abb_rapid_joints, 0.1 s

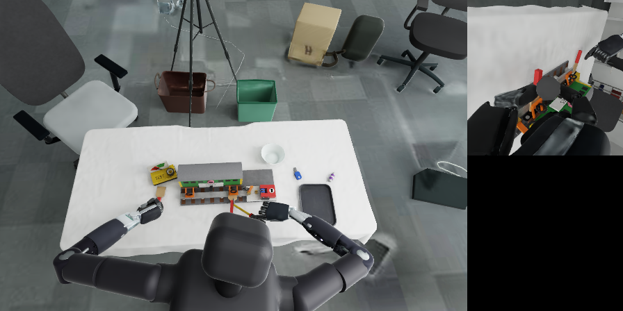R joints -50 -67 65 -102 55 -30 -32, 267 -95 123, 7 81 -59, -13 59 80, 19, tips 17 20 127, 21 70 146, 6 39 86, -11 34 83, -29 33 81. L joints -14 67 -44 -96 -118 4 14, 318 340 52, 81 2 -59, 2 -100 -1, 28, tips -35 9 128, -33 69 144, -11 34 85, 6 36 82, 22 39 80. Camera -10 -12 1197, 46 2 -89, 7 -100 2
T_ROB_R: MoveAbsJ [-49.8,-66.7,64.8,-101.9,54.8,-30.3,-32.1], vmax, fine, tool0;
T_ROB_R: g_MoveTo 19.2;
T_ROB_R: Set_thumb [16.8,20.0,127.3];
T_ROB_R: Set_index [20.9,70.3,146.3];
T_ROB_R: Set_middle [5.8,38.5,86.4];
T_ROB_R: Set_ring [-11.3,34.4,82.8];
T_ROB_R: Set_little [-28.5,32.6,80.7];
T_ROB_L: MoveAbsJ [-13.9,66.8,-43.6,-96.2,-118.2,4.4,14.3], vmax, fine, tool0;
T_ROB_L: g_MoveTo 28.1;
T_ROB_L: Set_thumb [-34.8,8.9,128.5];
T_ROB_L: Set_index [-33.4,69.2,144.5];
T_ROB_L: Set_middle [-11.5,34.3,84.6];
T_ROB_L: Set_ring [6.1,36.2,82.4];
T_ROB_L: Set_little [22.0,38.5,79.6];

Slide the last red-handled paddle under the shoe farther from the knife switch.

T_ROB_R: g_MoveTo 0.0;
T_ROB_R: Set_thumb [16.8,19.5,127.3];
T_ROB_R: Set_index [20.9,70.6,146.3];
T_ROB_L: MoveAbsJ [-14.0,66.5,-43.6,-96.0,-118.4,4.4,14.3], vmax, fine, tool0;
T_ROB_L: g_MoveTo 36.0;
T_ROB_L: Set_thumb [-34.8,9.7,128.5];
T_ROB_L: Set_index [-33.2,68.6,144.4];
T_ROB_L: Set_ring [6.1,36.2,82.3];
